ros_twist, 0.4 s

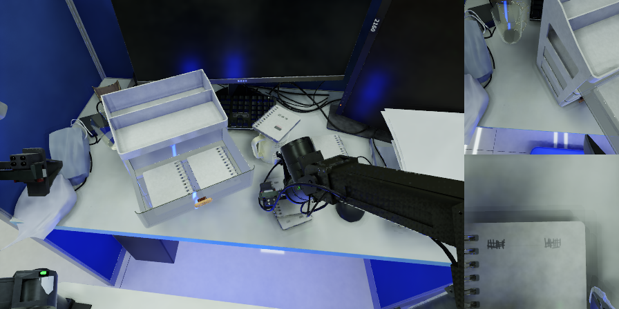R 313 -160 28, 39 10 -92, 27 -96 1, 87. L 157 275 295, 72 0 -70, 8 -99 9, 88. Camera -37 -57 616, 62 7 -78, 12 -99 0

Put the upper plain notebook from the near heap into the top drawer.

right_twist: {linear: {x: 0.003, y: -0.001, z: 0.000}, angular: {x: -0.01, y: -0.01, z: -0.03}}
right_gripper: {position: 0.089}
left_twist: {linear: {x: 0.000, y: 0.000, z: 0.000}, angular: {x: 0.00, y: 0.00, z: 0.00}}
left_gripper: {position: 0.089}
